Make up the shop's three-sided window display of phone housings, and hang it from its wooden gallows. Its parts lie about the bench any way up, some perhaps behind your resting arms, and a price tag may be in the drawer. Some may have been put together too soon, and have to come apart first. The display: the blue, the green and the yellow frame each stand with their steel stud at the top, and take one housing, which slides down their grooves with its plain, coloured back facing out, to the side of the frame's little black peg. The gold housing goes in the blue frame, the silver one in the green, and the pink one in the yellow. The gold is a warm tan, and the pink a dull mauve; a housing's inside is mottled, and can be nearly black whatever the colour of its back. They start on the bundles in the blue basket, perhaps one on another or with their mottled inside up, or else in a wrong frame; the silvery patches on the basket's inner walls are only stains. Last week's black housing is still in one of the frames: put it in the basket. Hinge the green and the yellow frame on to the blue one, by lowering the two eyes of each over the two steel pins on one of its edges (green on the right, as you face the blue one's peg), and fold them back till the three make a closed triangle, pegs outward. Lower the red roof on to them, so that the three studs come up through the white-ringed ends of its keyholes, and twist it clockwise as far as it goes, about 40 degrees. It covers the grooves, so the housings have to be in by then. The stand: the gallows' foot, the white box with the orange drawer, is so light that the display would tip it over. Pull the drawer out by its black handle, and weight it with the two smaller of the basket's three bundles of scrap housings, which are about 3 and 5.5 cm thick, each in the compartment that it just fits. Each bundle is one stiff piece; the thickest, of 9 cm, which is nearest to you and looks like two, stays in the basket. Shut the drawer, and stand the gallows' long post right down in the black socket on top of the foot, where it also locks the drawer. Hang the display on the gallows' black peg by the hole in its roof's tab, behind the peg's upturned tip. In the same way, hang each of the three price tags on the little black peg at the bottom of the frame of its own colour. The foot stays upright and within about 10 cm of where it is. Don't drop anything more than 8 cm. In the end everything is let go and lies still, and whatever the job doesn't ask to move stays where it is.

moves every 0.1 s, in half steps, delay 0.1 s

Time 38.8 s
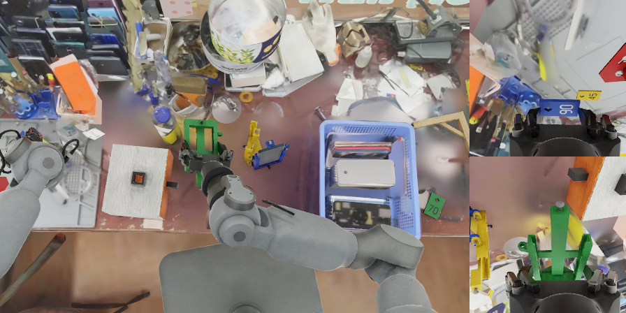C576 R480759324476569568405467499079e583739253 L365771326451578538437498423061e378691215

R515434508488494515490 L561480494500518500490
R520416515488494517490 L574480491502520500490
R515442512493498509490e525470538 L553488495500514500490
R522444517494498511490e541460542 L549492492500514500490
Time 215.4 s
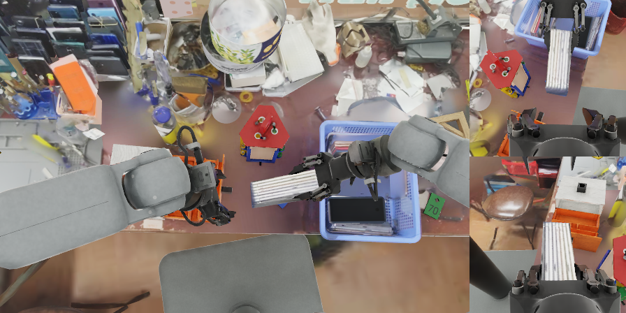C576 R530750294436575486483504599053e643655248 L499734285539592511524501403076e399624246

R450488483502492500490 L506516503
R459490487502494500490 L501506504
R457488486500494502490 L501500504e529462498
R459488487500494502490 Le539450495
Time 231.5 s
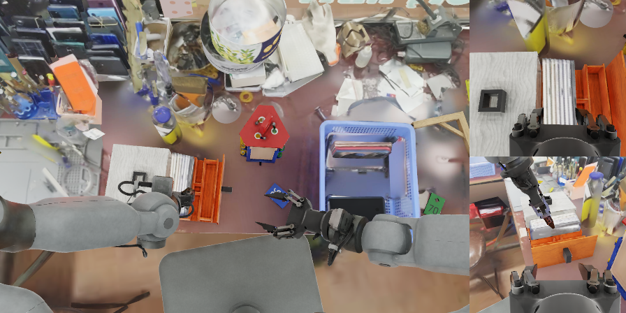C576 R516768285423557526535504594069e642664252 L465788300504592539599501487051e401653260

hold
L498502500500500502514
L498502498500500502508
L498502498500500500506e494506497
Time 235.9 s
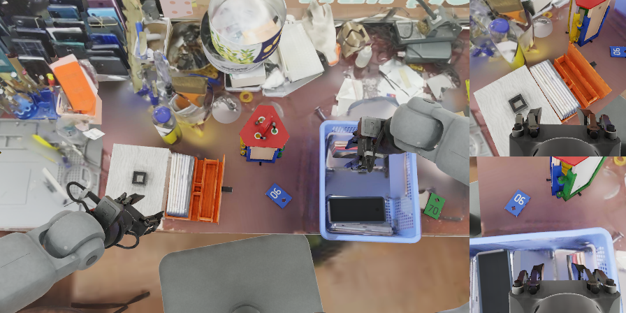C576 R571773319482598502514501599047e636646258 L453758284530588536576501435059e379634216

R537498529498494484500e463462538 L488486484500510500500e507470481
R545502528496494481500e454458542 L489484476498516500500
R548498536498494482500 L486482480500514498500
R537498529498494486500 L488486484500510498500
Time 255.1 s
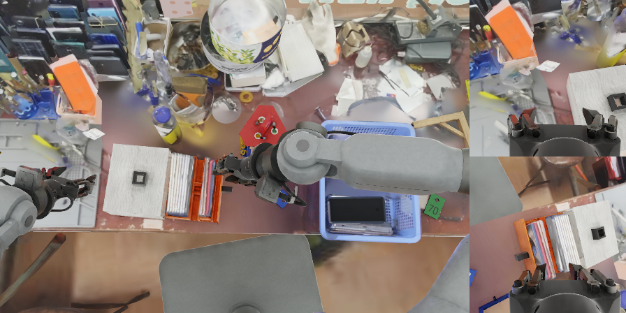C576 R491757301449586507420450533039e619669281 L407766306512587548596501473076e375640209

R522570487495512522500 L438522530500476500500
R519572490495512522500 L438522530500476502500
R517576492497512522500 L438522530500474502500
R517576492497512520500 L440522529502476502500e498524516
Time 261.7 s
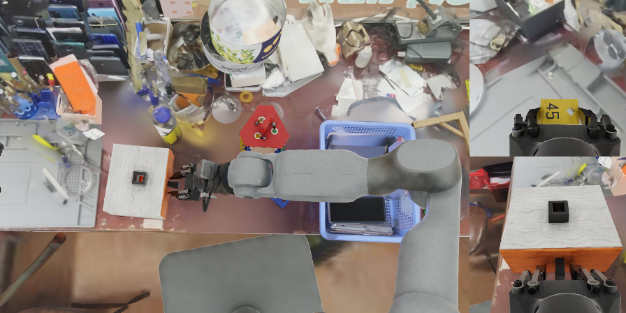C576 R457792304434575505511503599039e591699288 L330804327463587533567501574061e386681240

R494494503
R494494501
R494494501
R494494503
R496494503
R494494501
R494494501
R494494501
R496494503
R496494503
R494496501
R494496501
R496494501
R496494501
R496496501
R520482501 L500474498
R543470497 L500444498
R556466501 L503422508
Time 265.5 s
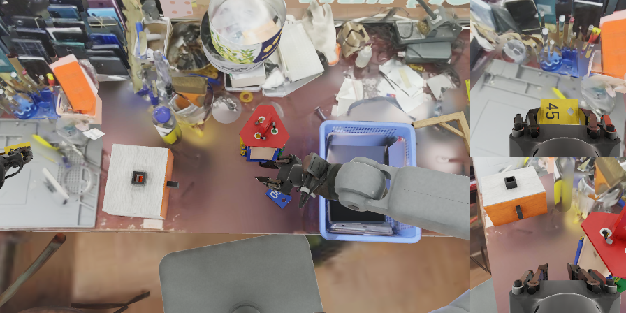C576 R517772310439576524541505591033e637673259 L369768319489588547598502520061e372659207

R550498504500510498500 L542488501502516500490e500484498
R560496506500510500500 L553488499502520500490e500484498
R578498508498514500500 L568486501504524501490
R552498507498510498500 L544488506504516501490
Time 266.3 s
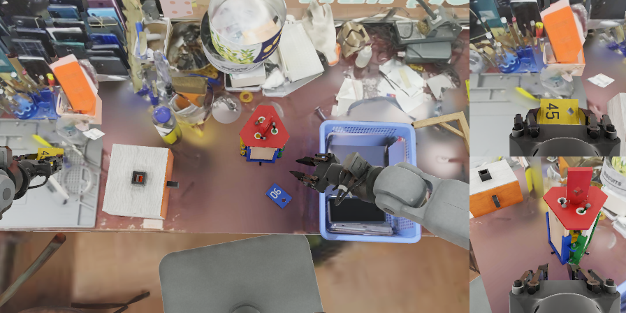C576 R539771312444577531554505584033e646668241 L390767316502588548600502493061e372657206

R554502507498510498500 L542490503502516498490
R563498508500512500500 L554492501504522501490e504480515
R579498512500514498500 L571492499502526500490e504478519
R554502507498510498500 L544492502502516500490
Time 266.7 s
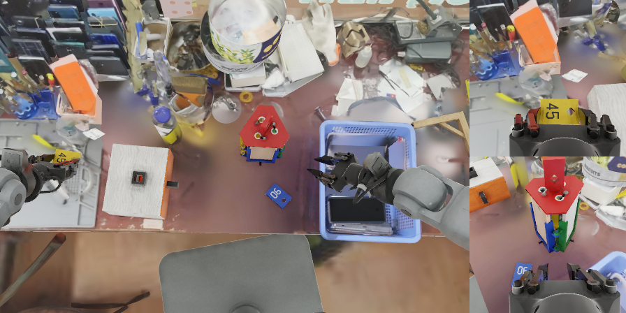C576 R551771313447577535560505580033e648665233 L400767314510588547598501479061e372656207

R551500509500510498500 L542490503504514501490
R563498508500510500500 L556492501504520501490
R581500511498514498500 L573494497502526498490e507480527
R555500509500510498500 L544494502502516498490e507478523
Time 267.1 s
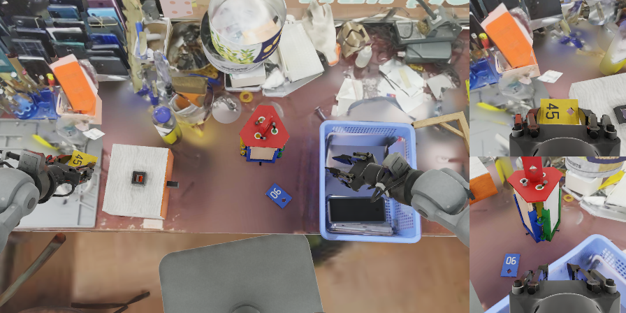C576 R562771314450578538565505576033e650663225 L411767313516587546594501466061e373654209

R551498509500510500500 L540492501502516500490
R563498508498512500500 L556492501502522500490
R581498513498514498500 L573492499502526500490
R551496511500508498500 L542494501502514500490
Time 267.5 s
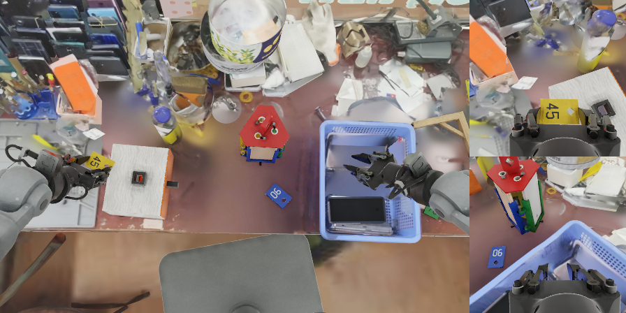C576 R574772316453579540570506571033e650662219 L421767312522588543588501453061e374651214

R551498509500510498500 L544496500502516498490
R563498508500512500500 L559496500502522498490
R579498512500514500500 L571496495502526500490e515480540
R553498509500510498500 L544496500502516500490e512480530
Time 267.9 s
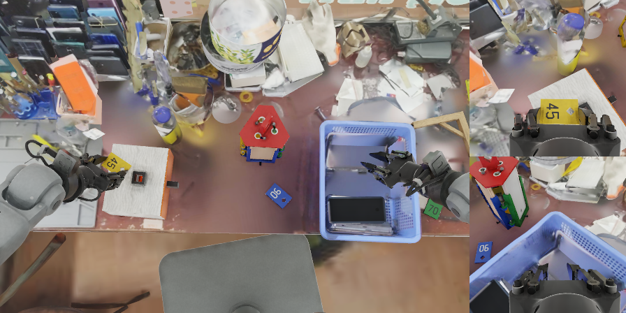C576 R585772317456579543575506566033e651660214 L431768310528587540581501442061e375649219

R551498509500508498500 L542496499502516500490
R561498508500510500500 L555496499502520498490
R581498511500514498500 L569496497502526498490
R552498507500510498500 L544496500502516500490
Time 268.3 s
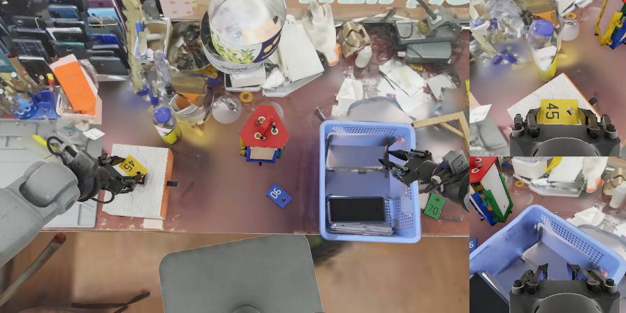C576 R597772318460579546579505561033e651659211 L441769308533588535572501431061e378647225

R549498508500510500500 L546496502502516500490
R561500510498512500500 L559498500502522498490
R581500511498514498500 L571498497502526498490
R550498506500508500500 L544498502502514498490
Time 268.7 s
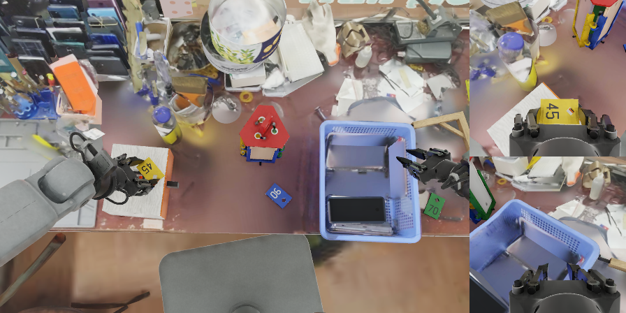C576 R608772320464580548584505554033e650659208 L451769307537588530562501422061e381646232

R552500507500508500500 L546498500502516498490
R563502508500512500500 L559502498502522498490
R579502510500514498500 L571502499502526498490
R548502504500508498500 L542500503502514500490
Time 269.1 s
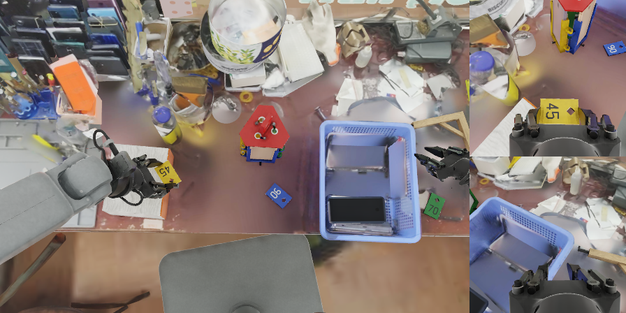C576 R620772321468580550587505548033e650659207 L462771305542587525551500414061e385646239

R550502504500510500500 L542500503504514501490
R561504508498512500500 L557504499502522498490
R580506508498514498500 L571506497502526498490e527518542
R548502506500508500500e501510496 L540502505502514500490e513516522
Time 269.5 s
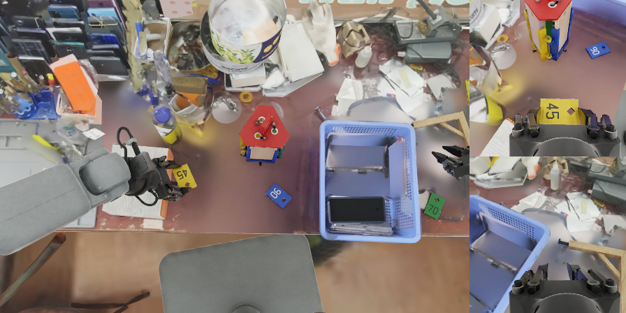C576 R632773323472581552591504542033e650659207 L472773303545587519538500408061e390646247

R546504506500508500500e500510498 L542506501502516498490
R559504510500510500500 L554512501502522498490
R576508508498514498500 L567516497502526498490
R546506506498508500500 L540508503502514498490
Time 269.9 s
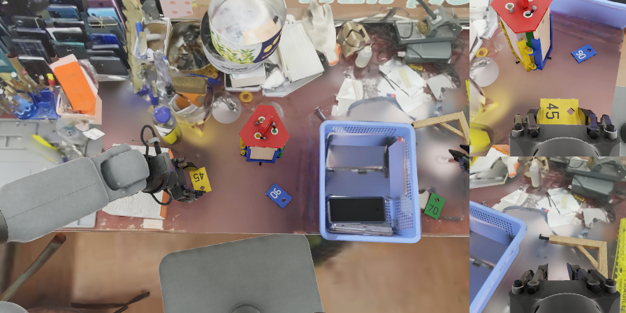C576 R643774324476581554594504535033e650660207 L482776302547587512525500403061e395650253

R544510506500508500500 L536516505502514498490e521522525
R558516507500510500500 L546528502502522498490
R572520507498512498500 L559534498500526498490
R544512506498508500500 L536518505502514500490
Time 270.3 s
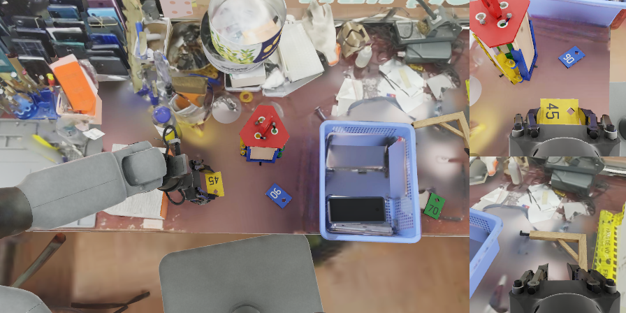C576 R654776325481581555596503528033e651661210 L490781300549587506511500401061e401654260

R535522507498508500500 L523526509502514498490
R545538508500510500500 L521544507502522498490
R556544505498512498500 L522554503502522500490e533548526
R536530501496508498500 L513532506502512500490e517534512
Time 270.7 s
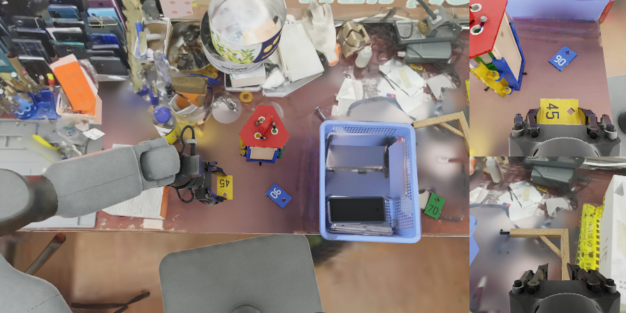C576 R664781327485581556598504521033e651662215 L495789300549587499497501400061e408659266

R510512499 L513526510
L513528512
L509532505
L507524507
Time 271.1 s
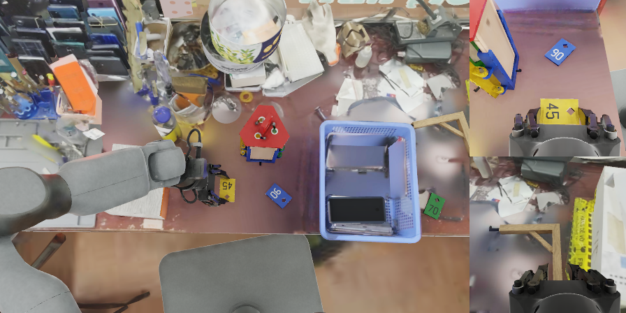C576 R666784327487582556598503519033e651662218 L497797300549587498494501400061e411665268

L505520507
L505516507
L505510507
L505506507
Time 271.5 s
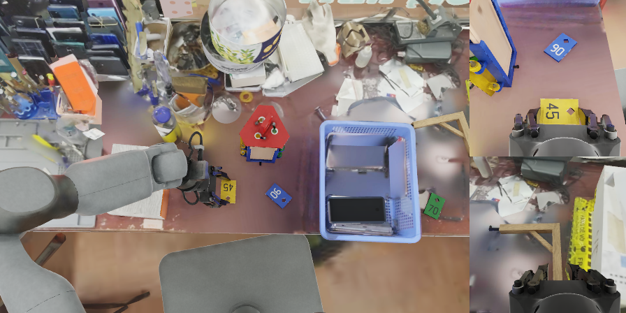C576 R666784327487582556598503519033e651662218 L497801300549587498495500400061e412669269

L505506507e498514498
L505506507e498516498
L505504507
L503504508
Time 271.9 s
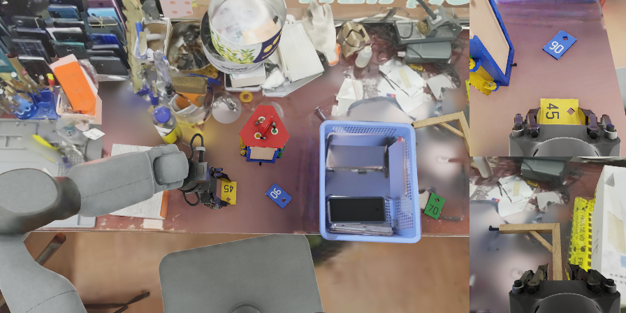C576 R666784326487582556598503519033e651662218 L497804299549587498494500400061e412671269

L503502508
L505498509
L503498508
L503496508502502498516
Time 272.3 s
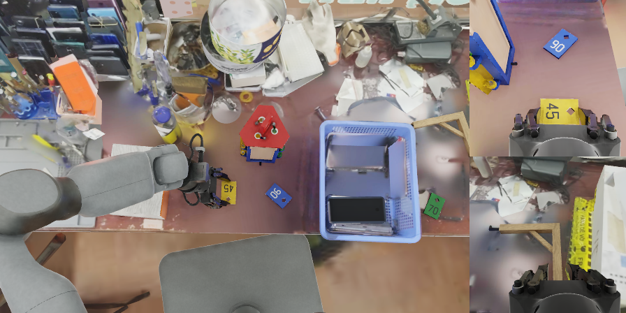C576 R666784326487582556598503519033e651662218 L497804300549587498494501400061e412672268

L503496506502502498516
L503496506500500500514
L505496505
L505496507
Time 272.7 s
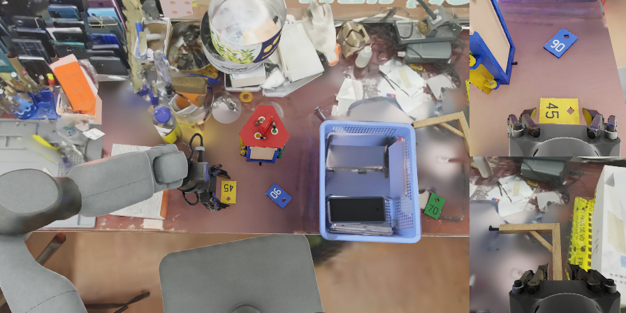C576 R666784326487582556598503519033e651662218 L497805300549587498494500400076e412672269

L505496507
L505496507
L505496505
L505494505
L503496504
L503496504
L503496504
L503496504
L503496504
L502496502
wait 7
R503526490
R506548483
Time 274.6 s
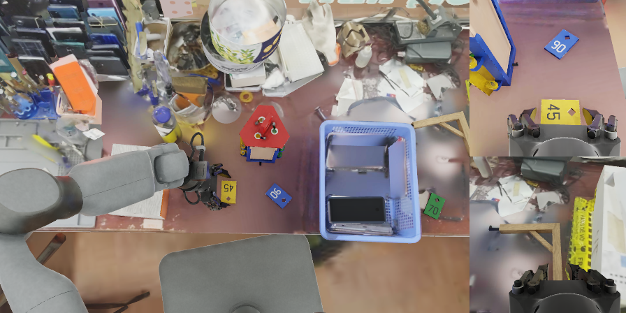C576 R666785327486582556598503519033e651662218 L498804300549587498494501400076e413672269

R507552475
R504542482
R504536488
R501532490
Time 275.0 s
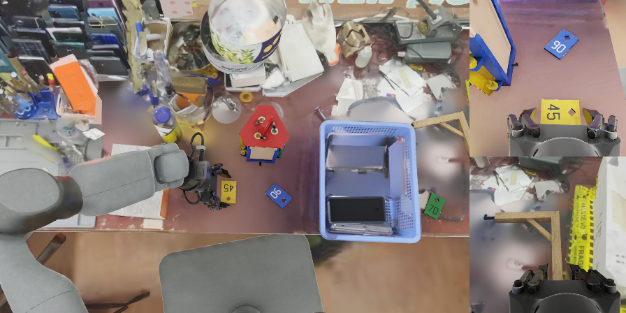C576 R668793323486582556598503519033e650663224 L498804300549587498494501400076e413672269

R501526492
R501518494
R502514496
R502512500
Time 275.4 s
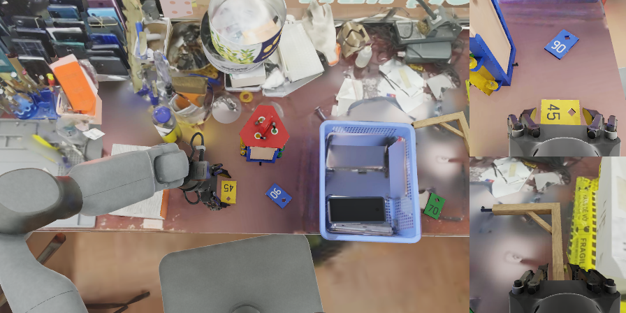C576 R668797322486582556598503519033e650664228 L498804300549587498494501400076e413672269

R500512500
R498512500
R500512500
R500512500
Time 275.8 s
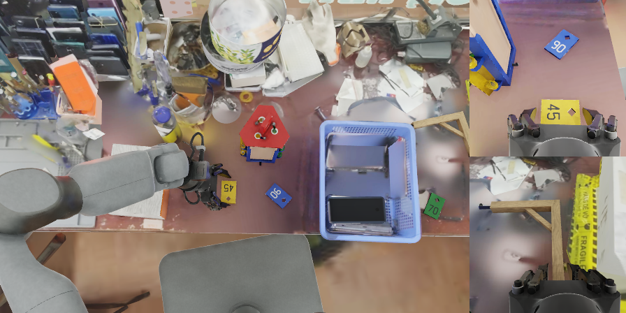C576 R668800322487582556598503519033e649664230 L498804300549587498494501400076e413672269

R500508500
R500504500
R500500500500500500467
R500500500500500500467
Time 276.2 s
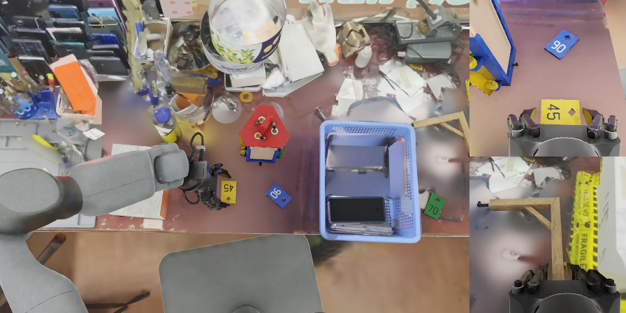C576 R668801322487582556598503519027e649665231 L498804300549587498494501400076e413672269

R500500500500500500479
R500500500500500500483
R500500500500500500483
R500500500500500500483
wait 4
R500470500 L494468497510506499464
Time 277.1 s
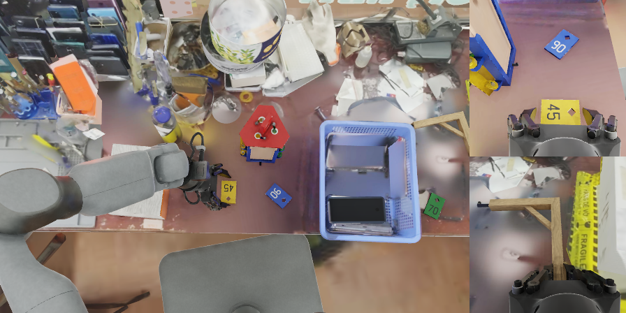C576 R668801322487582556598503519018e649665230 L498804300549587498494501400076e412671268

R500440500 L491436493520510499464
R503416506504506501490 L490444487522512499475
R503412510506510501490 L491472479520512499493
R501412510506510503490 L489484478518512498500e467492474
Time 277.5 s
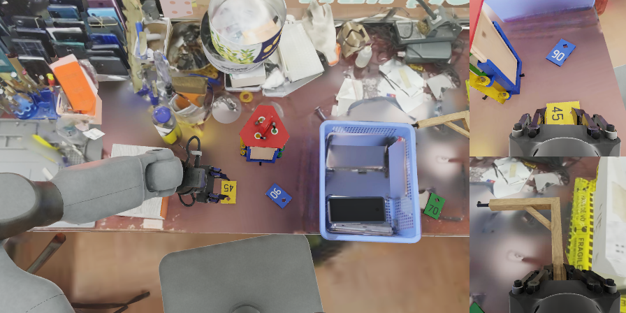C576 R668791320488584554598503518018e650662220 L496794301550586507488515402041e407664265

R501440508506506503490 L492490485510508499500e476500481
R503440508506504501490 L495488489512506500500
R500432502502506500490 L493484491520510499500
R499416508504508501490 L486484484520510499500
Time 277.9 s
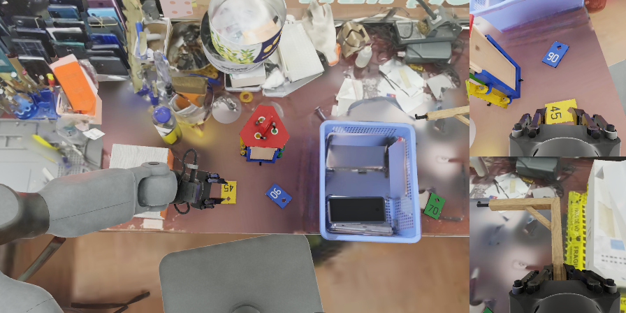C576 R668779320490583555599503513018e651660209 L494791299552584514481527406041e402663261

R499440508 L490492485510506499500
R476454501502496502490 L492490485512508500500
R453458492499492506490 L489484491522512501500
R442452493501490508490 L486484484520510501500
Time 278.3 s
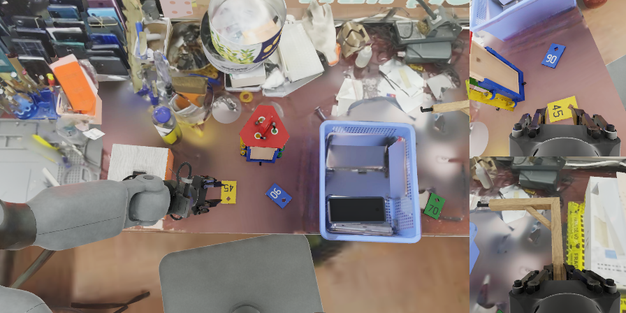C576 R665769320489583555599505513018e650659201 L492788298553582522476540411041e397661257

R439468488499488510490 L488484482518510498500e473498472
R433482487499486510490 L488484484520510499500e472500470
R429488487499484510490 L488486484520510499500
R453492492499488506490e499484504 L492492485512508500500
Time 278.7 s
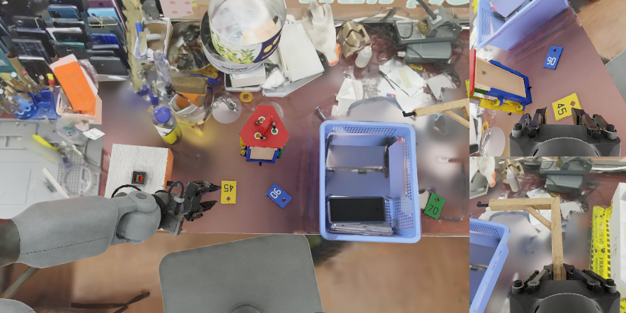C576 R652764317478582552597512522018e649658197 L490784296556577530469553421041e393660252

R455492492497488506490e499482506 L489490489512506502500
R437492486497486510490 L489484491518510500500
R423490488496484512490 L488484486520510499500
R450492494499488506490 L489494489512506500500
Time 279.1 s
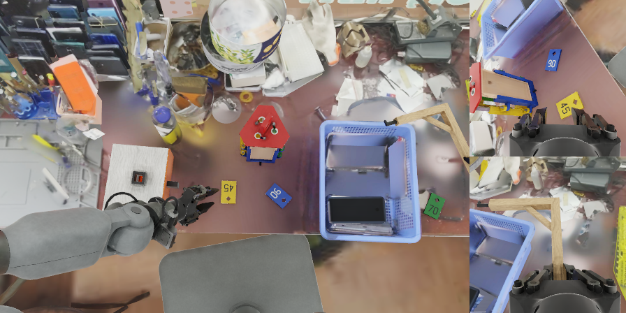C576 R640762315468582548594519530018e649656198 L488781294559572536465563431041e390658249

R452492494499488506490 L490494487512506500500
R437490488499486510490 L489484491518510500500
R425488488497482510490 L486486486520510501500
R450492494497488506490e500486512 L491490493512506500500e483506476
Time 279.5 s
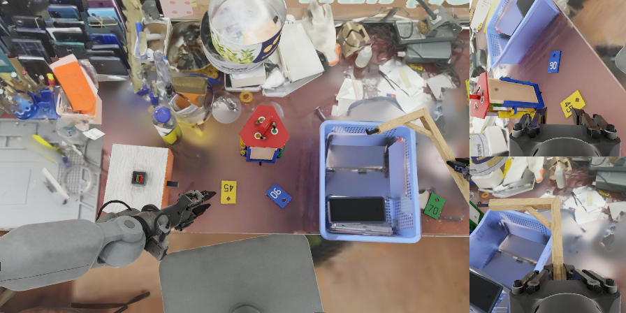C576 R629761312459580544589524538018e649655198 L487778293562567541461571442041e387658245

R448492495499488508490e500486514 L487494488510506499500e483506474
R435494486497486510490 L491486489518510498500
R423492484497482510490 L488488484520510499500
R448492493499488506490 L489492491512506500500
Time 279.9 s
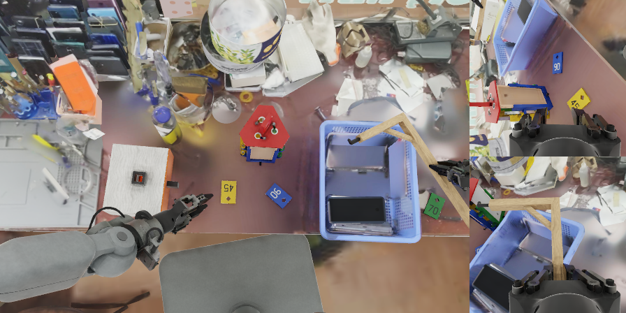C576 R617760310451579538584530545018e649654201 L485774291565561545459578454041e384658240

R448492493499488508490 L487492490512506502500
R435490488499486510490 L489484491520510501500
R423490486499482510490 L485486488520510499500
R449492491499488508490 L489494493512506500500
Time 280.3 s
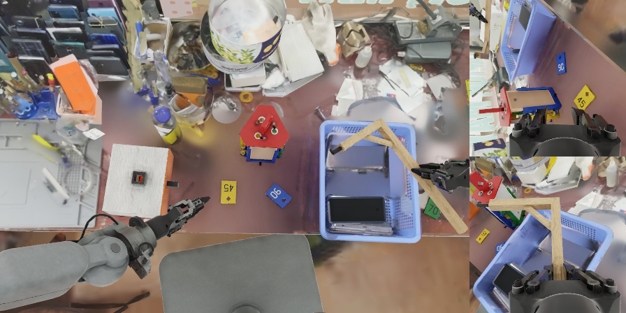C576 R606759307443576532577536552018e650654203 L483771289569555548456584467041e382658236

R448492493499488508490 L487494494512504502500
R435490490497484510490 L487486492518508500500e485506472
R421488486496482512490e502500531 L485486488520510499500e484506468
R448492493499488506490e501496522 L489494493512506500500
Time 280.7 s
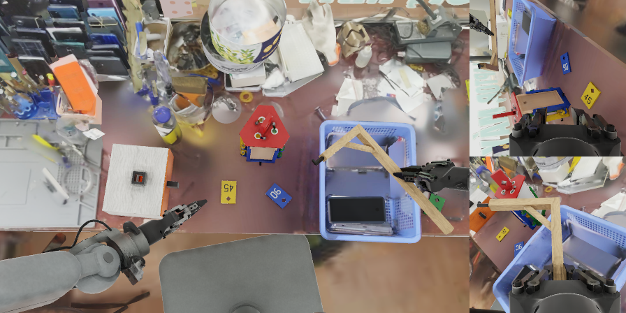C576 R594758305436573524570542558018e650655206 L482767288572548550455587480041e380658232

R449494489499488506490 L485498492512506502500
R435492486497486510490 L487488492520508501500
R419488484496482512490 L481488491522508501500
R447490491499488508490 L487494492512506500500
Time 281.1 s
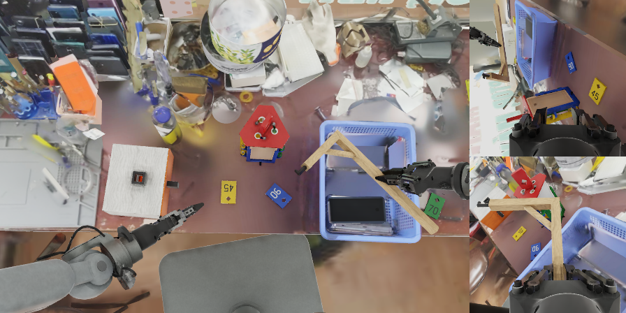C576 R583757302430569517562547563018e650656211 L480764286575541551455589494041e378658229

R447490491499488508490 L487496494512506500500
R435490488499484510490 L487486492518510500500
R419488486498482512490 L481488489520510501500
R447492491499488508490 L487494494514506500500
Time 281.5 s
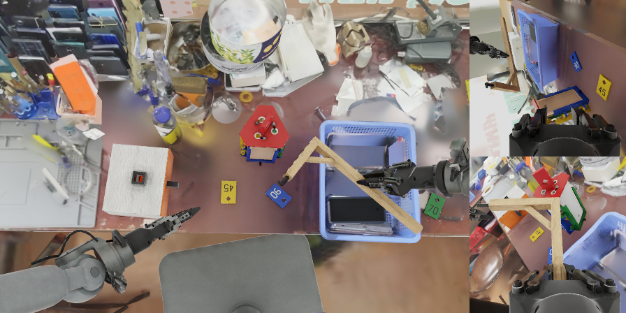C576 R571755300425565509553551568018e650658216 L479761284579534550456590508041e377659226

R447490489497488508490 L486496496514504502500
R435490488497484510490 L487490490518508500500
R421488486498482512490 L483488488520510499500
R445490491499488508490 L485496492512506500500e492508481
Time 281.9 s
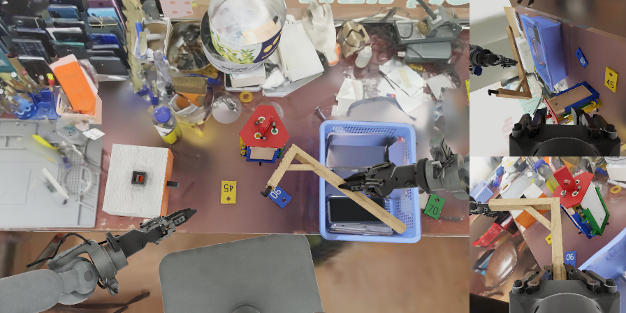C576 R560754297421561501543555571018e650661222 L477757283582527550458588522041e376659224

R447490489499488508490 L487498492512506502500e493510477
R435488488499484510490 L489488491518508500500
R421486484496482512490 L485486492522510499500
R445490489499488508490 L489494494514506500500
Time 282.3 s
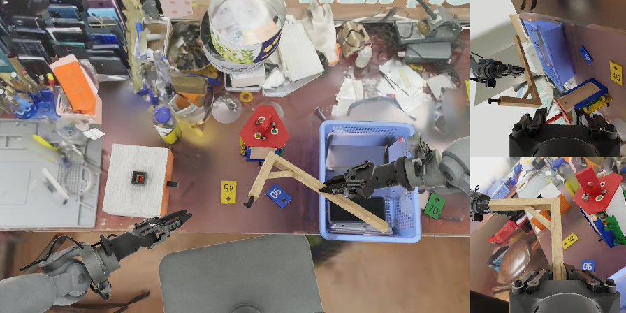C576 R548753295418556492533559574018e649664229 L475754281586520547460585535041e375660220

R447490491499488508490 L487496494512506502500
R437488488499484510490 L487488490518510500500e493512475
R423488484496482512490 L483486492522510501500e492516471
R449490491499488508490 L488494496514504500500
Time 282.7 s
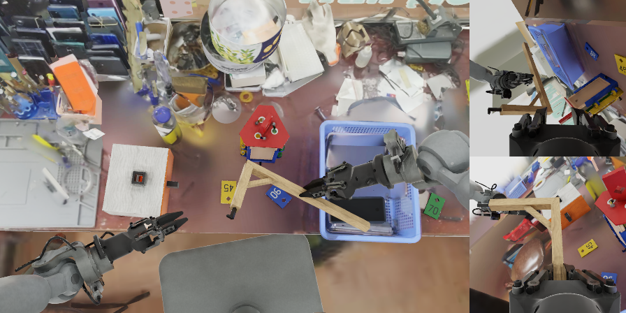C576 R536752292415551483522562575018e647668238 L473751279589514544463580548041e374662218

R447490491499488508490 L491492495514506500500
R437490490499486510490 L489488489518510498500
R423488484496482514490 L483488492520510499500e495516475
R447490489497488510490 L489496494512506502500e494516471
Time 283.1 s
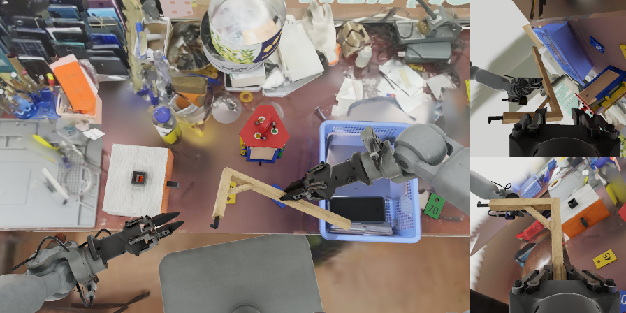C576 R524750290414545474511564576018e644672246 L471747277592508539468573560041e374663216

R449492489499488508490 L488492496514504502500
R437490488499484510490 L489486491520508499500
R424488482496482512490 L485486490520510499500
R447490489499488508490 L489496494512508502500e496514481
